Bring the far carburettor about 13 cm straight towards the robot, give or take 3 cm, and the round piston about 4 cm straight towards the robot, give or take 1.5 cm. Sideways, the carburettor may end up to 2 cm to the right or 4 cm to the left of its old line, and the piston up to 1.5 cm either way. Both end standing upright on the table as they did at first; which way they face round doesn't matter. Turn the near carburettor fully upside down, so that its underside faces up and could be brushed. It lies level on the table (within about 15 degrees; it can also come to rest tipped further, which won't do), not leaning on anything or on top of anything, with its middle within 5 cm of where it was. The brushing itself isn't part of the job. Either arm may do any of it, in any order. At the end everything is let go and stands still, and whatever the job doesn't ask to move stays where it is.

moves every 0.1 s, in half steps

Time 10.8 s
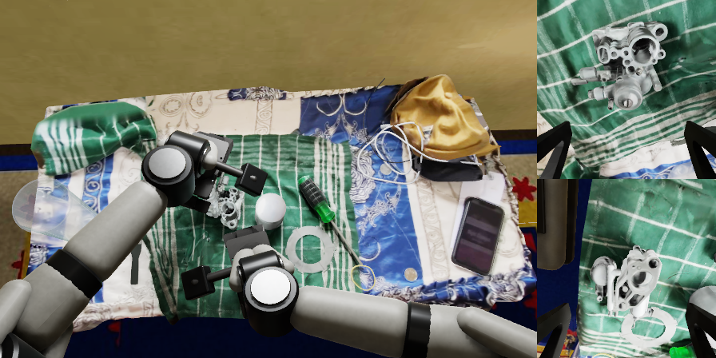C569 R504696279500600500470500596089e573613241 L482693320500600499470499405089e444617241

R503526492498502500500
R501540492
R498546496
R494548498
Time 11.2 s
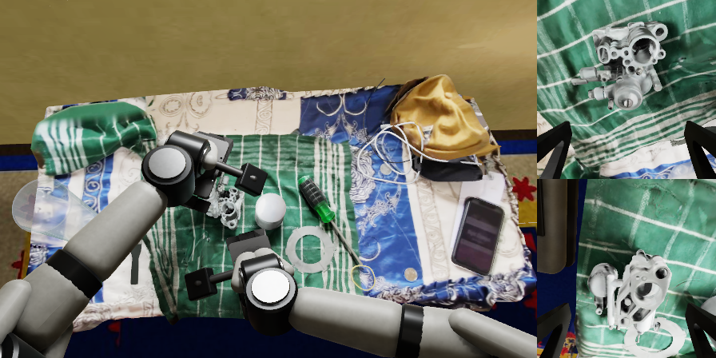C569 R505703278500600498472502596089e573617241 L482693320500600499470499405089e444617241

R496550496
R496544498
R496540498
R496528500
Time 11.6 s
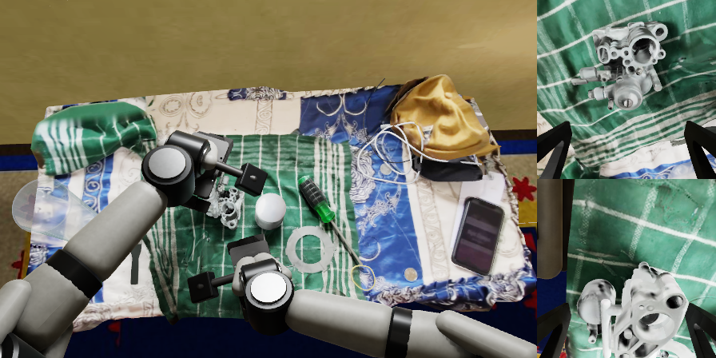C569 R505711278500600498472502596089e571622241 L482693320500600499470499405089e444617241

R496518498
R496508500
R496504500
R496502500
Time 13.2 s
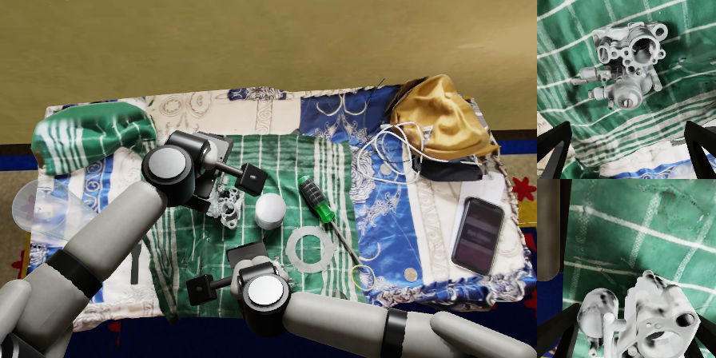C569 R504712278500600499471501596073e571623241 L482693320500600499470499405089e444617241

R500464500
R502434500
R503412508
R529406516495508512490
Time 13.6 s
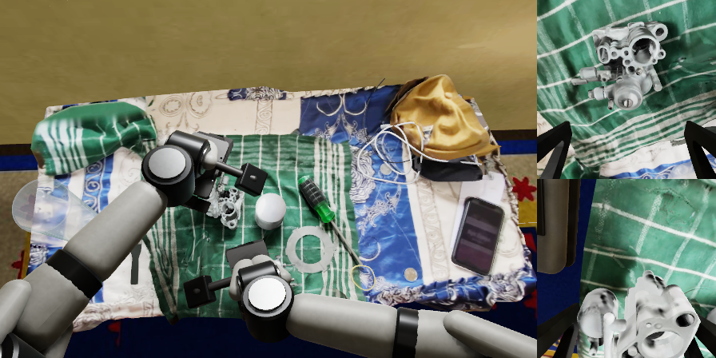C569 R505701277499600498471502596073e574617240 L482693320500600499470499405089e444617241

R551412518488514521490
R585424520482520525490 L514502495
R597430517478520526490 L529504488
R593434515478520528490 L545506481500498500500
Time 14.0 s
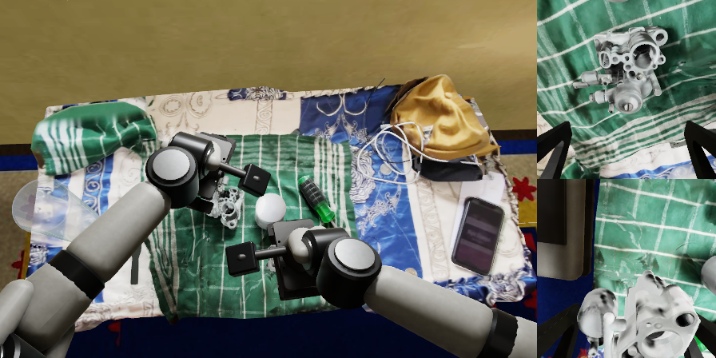C569 R519686281480597487482509598073e589608232 L484693319500600500471500404089e444617241

R589438510478520528490 L556508476
R564456503484514523490 L546508479
R544470501489508513490 L529506486
R518484497493502508490 L511504493
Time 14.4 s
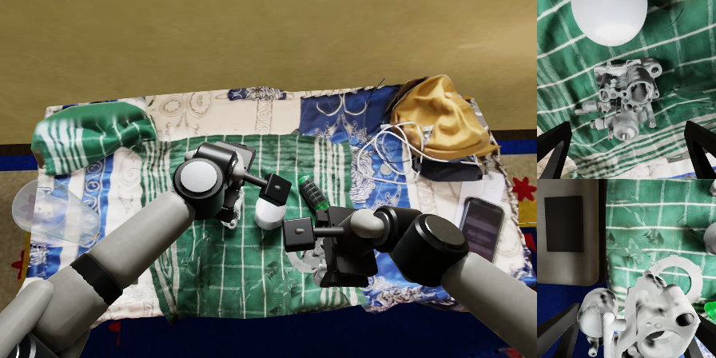C569 R531679282467592481490517598073e597603224 L491694316500600500470500404089e446618241

R500488498 L504504496
R496492500 L502504498
R494490502 L500504498
R494490502 L502502496
R496490502 L502502496
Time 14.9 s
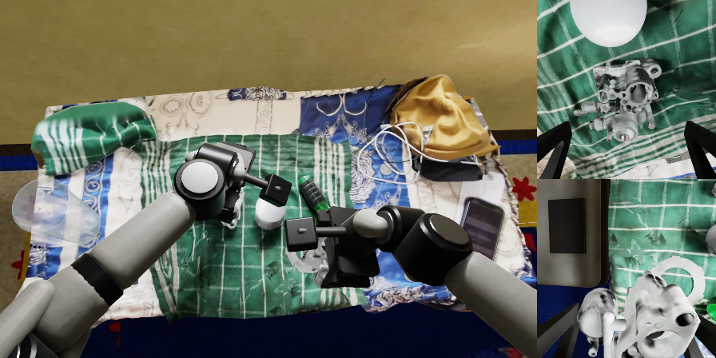C569 R531679282466592480490518598073e598603224 L491694316500600500471499404089e447618241

R496494500
R498496500
R498496500
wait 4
L502512500
L504522498
L506536498
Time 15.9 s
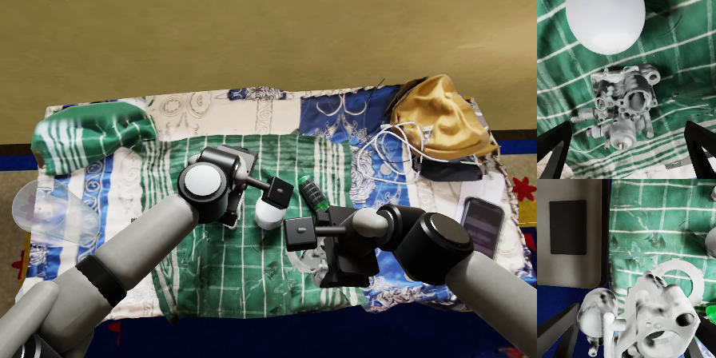C569 R531678282465592480489518598073e598603224 L493697315500600499471499404089e447620241

L502542500
L500544502
L502542502
L504538502
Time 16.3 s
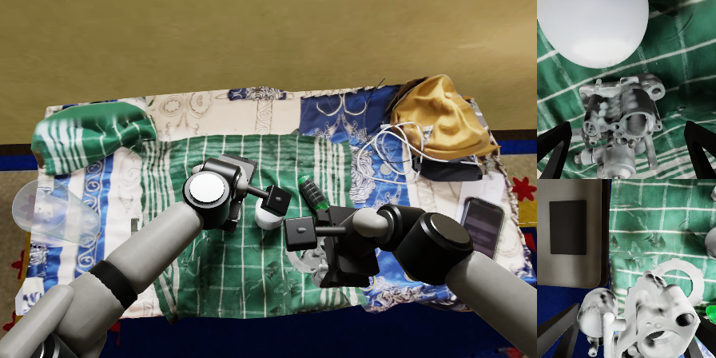C569 R531678282465592480489518598073e598603224 L492706315499600498471498404089e450623241

L504532502
L502520504
L502512504
L502504506
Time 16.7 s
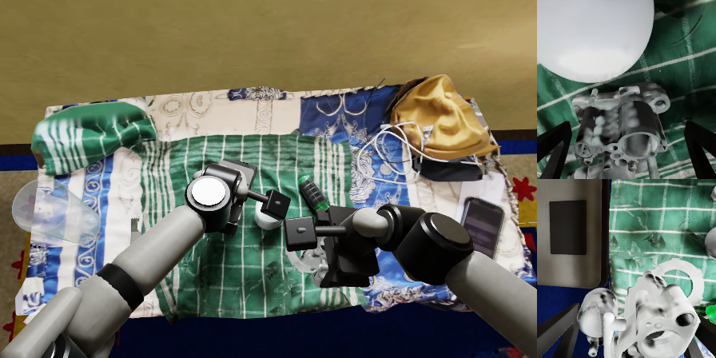C569 R531678282465592480489518598073e598603224 L492710314499600498471498404089e452625241

L502500506
L502498506
L502498506
L500498506502502498460
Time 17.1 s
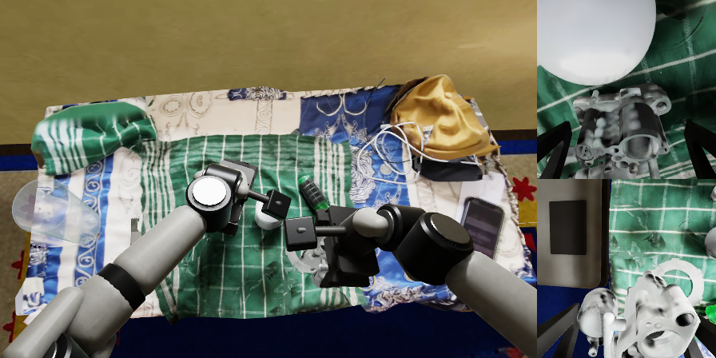C569 R531678282465592480489518598073e598603224 L493710315500600499471499404082e452625241

L500498504502502498460
L498500502502500500471
L496502500500500500484
L496502500500500500484
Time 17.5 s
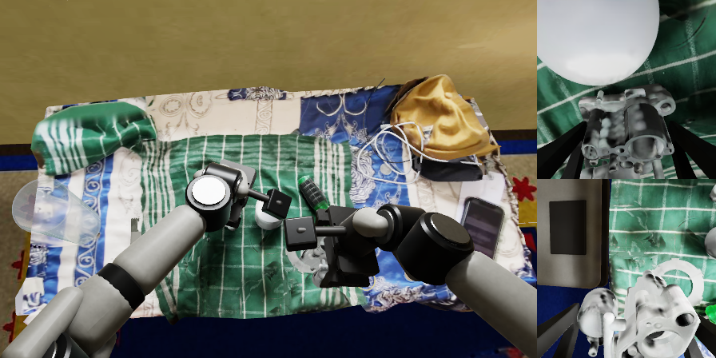C569 R531678282465592480489518598073e598603224 L493710315500600499471499404063e452625241

L496502500500500500484
hold
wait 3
R500500500498504504490 L497478486
R500500500496506506490 L496456472
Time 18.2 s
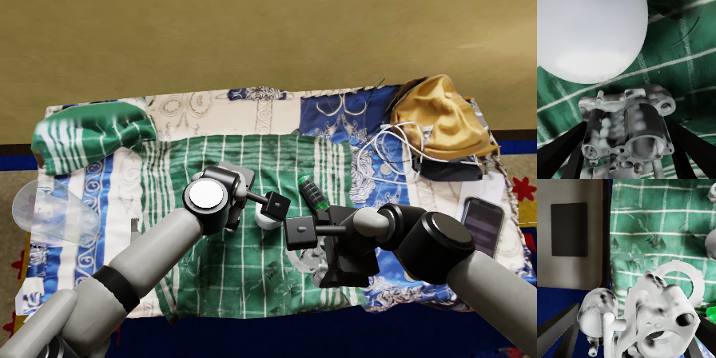C569 R530677282464591479490518598073e598603224 L492709312501600499470499405063e448625240

R502502500493508512490 L491464437
R504504500489510515490 L490468421
R508508501487512515490 L489484401
R508506499487512515490 L480496394
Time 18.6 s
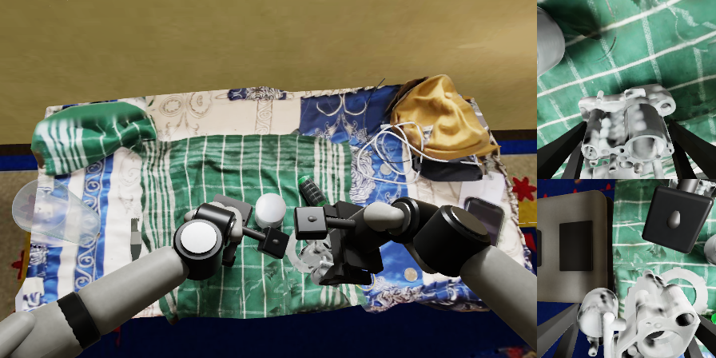C569 R530676282453585476494524597073e599604223 L491706294501600498470498405063e435623234

R502506494487512517490 L482506418
R504506496485512517490 L488518439
R506506498487512517490 L498516472
R504504498487512517490 L503512488
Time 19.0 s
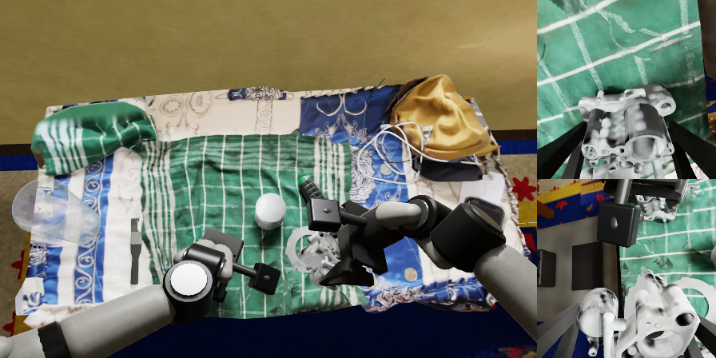C569 R530676282441576473498532595073e600606222 L488709283500600497470498405063e428623230

R504506498485512517490 L504504504
R504506498485512517490 L508504505
R504504498487512517490 L506502506
R504504496487512517490 L504502506
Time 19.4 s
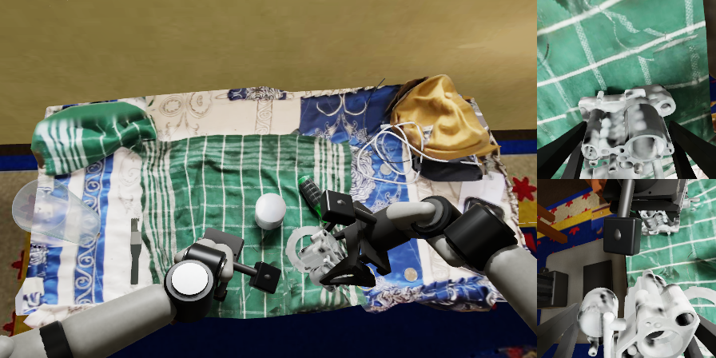C569 R530675282430566472501540592073e601608221 L488710283500600498470499404063e429623230

R504504498487512515490 L504500504
R506506496485512515490 L504500502
R502504496485510517490 L504500502502500500528
R502504498487510517490 L504500502500500500528
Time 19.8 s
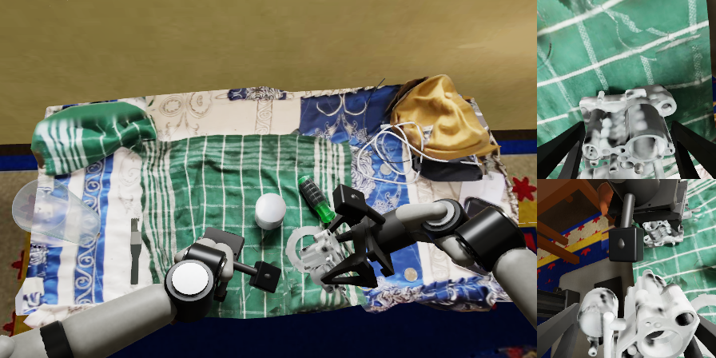C569 R531674282422556472503548588073e601610220 L489710284500600499471499404076e428623230

R502504498487512517490 L504472500500500500523
R504504496487512519490 L504446498500500500505
R506504496485512517490 L512430499503502488500
R506504498485512517490 L516428503506502478500
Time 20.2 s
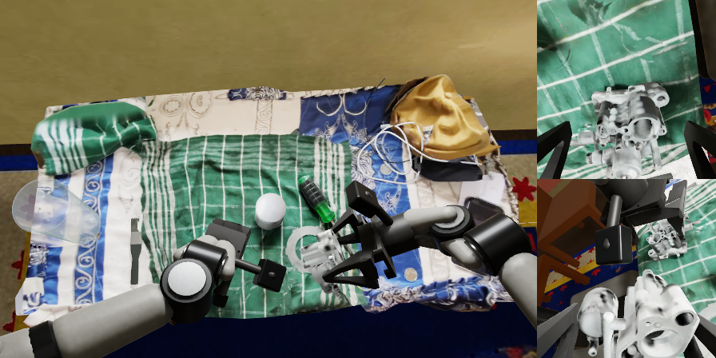C569 R531674282414543475503555583073e602613219 L491700284506600501470502405089e426620229

R502504496485510517490 L516450499507504464500
R502504498487510517490 L520470497509508455500
R502504498487512517490 L521482493509508453500
R502504498487512519490 L521490485505506454500
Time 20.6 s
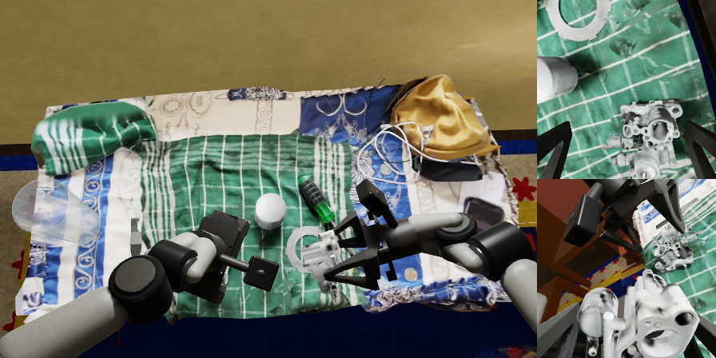C569 R531673283407531478502562578073e602615218 L496692285536593508468520407089e417621221

R504504496485512517490 L529482490508508450500
R504504498485510517490 L530478494510508451500
R504504498485510517490 L527482490509508453500
R504502498487512517490 L529482490509508453500
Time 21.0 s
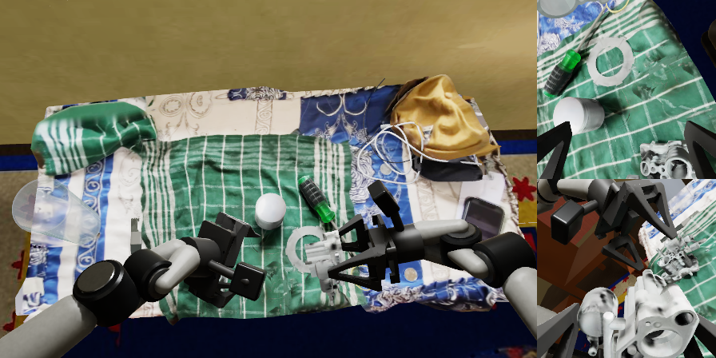C569 R532672283403518483501569572073e603617217 L503687285566574511472539412089e412627214

R500502496487512519490 L528480496510506451500
R502502496487512519490 L526482498508506450500
R504504498487510517490 L530482494507508452500
R506504498487510515490 L534476494510508451500
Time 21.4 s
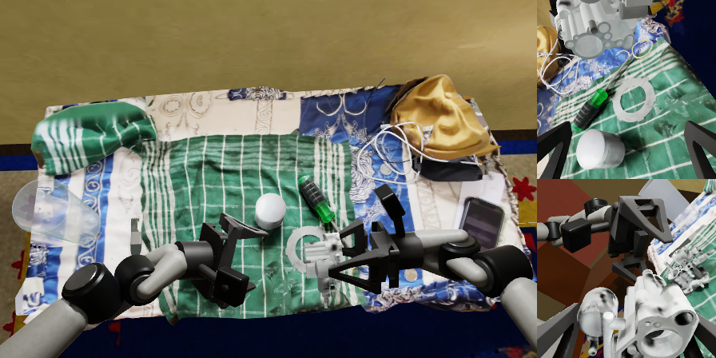C569 R532672283401505490497575567073e603620216 L508683284587547512482553417089e414636211

R504504498489508511490 L538472497510508449500
R500504498493506510490 L534474498510508449500
R500504498496502506490 L534474496510508451500
R502504498 L534470498509508453500
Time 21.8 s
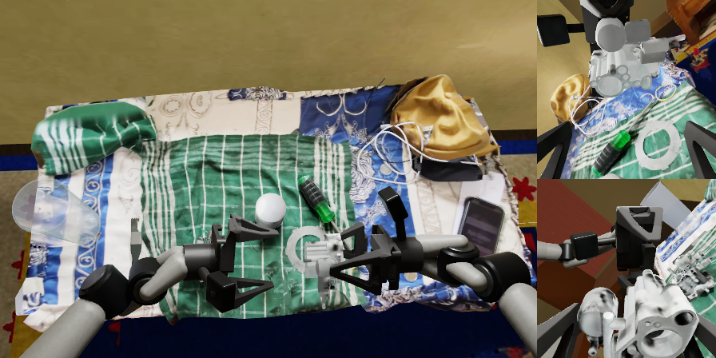C569 R532672283400500493496577564073e603621215 L514678284599515509497563422089e421648211

R502504498 L528476500507506464500
R500504498 L520482499504504476500
R500506496 L510488499501502488500
R500504496 L504492502
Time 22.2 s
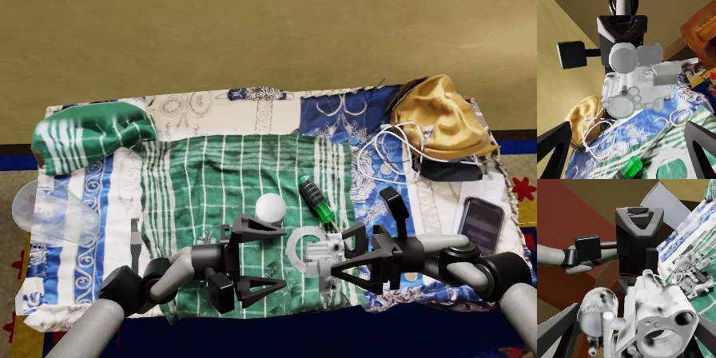C569 R532672283400500493495577564073e603621215 L517676284600500507505564424089e427653212

R500504498 L500496502
L500496502
L500496502
L500496500
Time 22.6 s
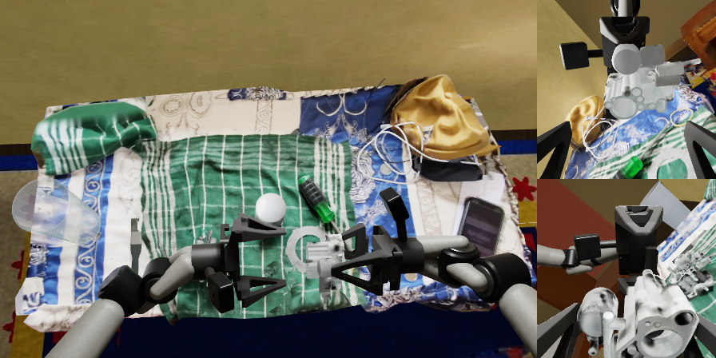C569 R532672283400500493495577564073e603621215 L517676284600500507505564423089e428654212

hold
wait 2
L510506497
L522514496
L538514497
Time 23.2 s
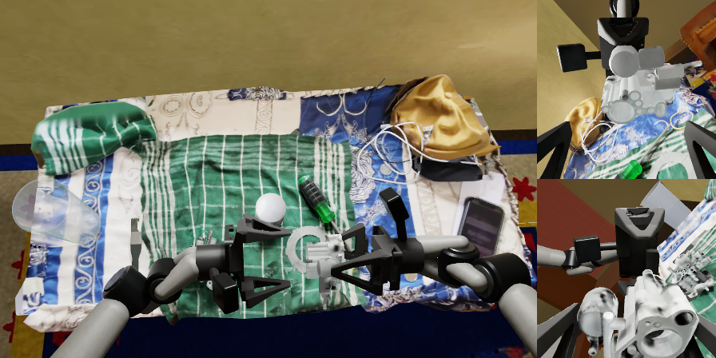C569 R532672283400500493495577564073e603621215 L520676284600500506505564424089e429655212

L548512499
L548504503
L544504501
L532506500
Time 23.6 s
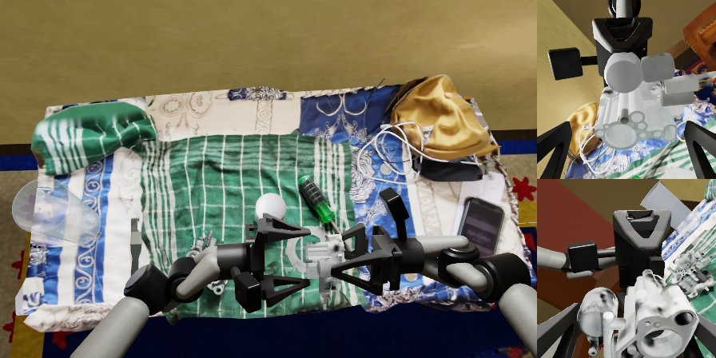C569 R532672283400500493495577564073e603621215 L528676284600499507506565424089e434657213

L522508500
L510508499
L506508498
L504508498
L504508498
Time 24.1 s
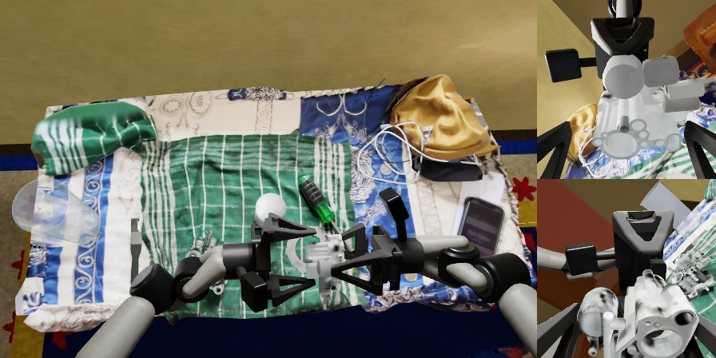C569 R532672283400500493495577564073e603621215 L529676285600499507506565424089e435657214

L504508498500500502460
L504508496500500502460
L502504498498500500470
L500500502500498500484
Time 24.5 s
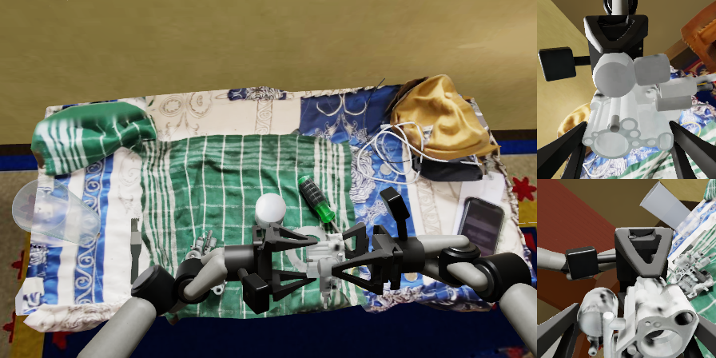C569 R532672283400500493495577564073e603621215 L530677284600500506505565424063e435658213

L500500502500500500484
L500500502498498500484
hold
hold
hold
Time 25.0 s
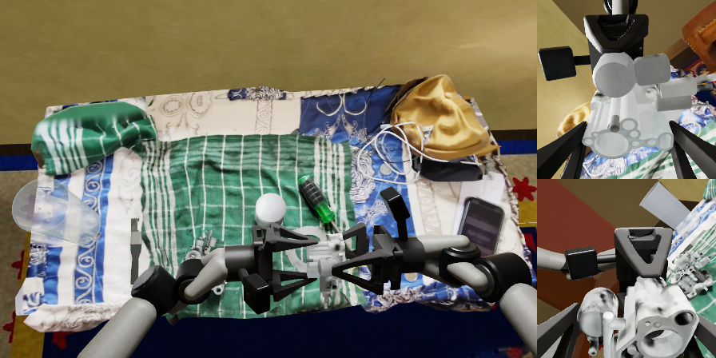C569 R532672283400500493496577564073e603621215 L530678284600500507505565424063e435658213

hold
R498498500500500500518
R498498500500500500518
R498498500500500500516
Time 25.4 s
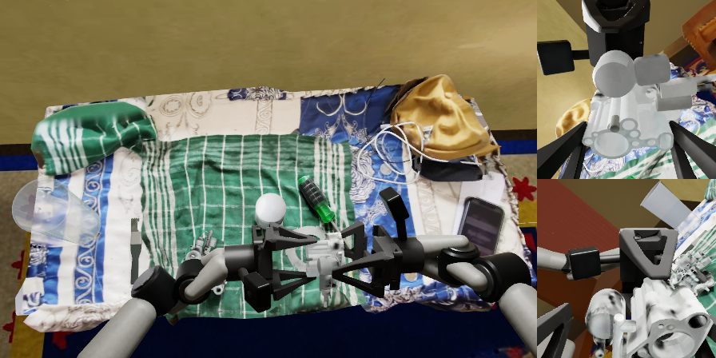C569 R532672283400500493495577564088e603621215 L530679285600501508505563423063e435658213

L500494496
L500494498
L500494498
L500496498
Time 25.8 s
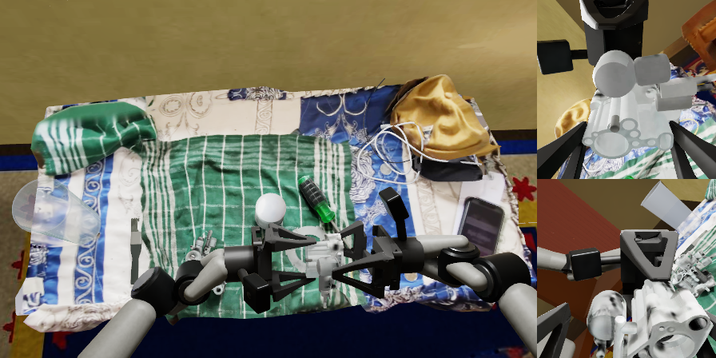C569 R532672283400500493495577564090e603621215 L529679284600501508505563423063e435658213

R518500501 L500496498
R536500503
R560502506502500498500
R577504514504498494500
